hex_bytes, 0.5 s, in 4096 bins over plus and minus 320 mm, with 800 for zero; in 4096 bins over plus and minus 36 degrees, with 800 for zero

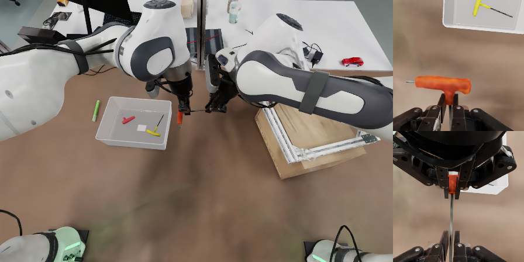R 44 565 362, -45 89 -5, -4 4 100, 13. L -35 574 358, 12 98 -14, 0 14 99, 13. Camera 864, 0 90 43, 100 0 0

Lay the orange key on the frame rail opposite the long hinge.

7FF7FD801800800800FF17FF8047FF800800800A33
